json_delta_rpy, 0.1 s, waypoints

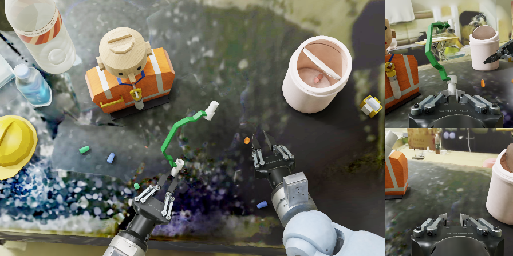R 474 -199 89, 86 6 -51, 6 -100 -1, 25. L 428 6 88, 76 -62 -20, -65 -75 -14, 15. Camera 160 19 1231, 30 -6 -95, -19 -98 0

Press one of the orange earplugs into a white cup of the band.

{"right": {"position": {"x": -14.2, "y": 15.9, "z": -41.7}, "rotation": {"roll": -0.1, "pitch": -0.6, "yaw": -3.9}, "grip": 0.25}, "left": {"position": {"x": -0.3, "y": -0.5, "z": 0.3}, "rotation": {"roll": -0.1, "pitch": 0.3, "yaw": 0.0}, "grip": 0.00}}
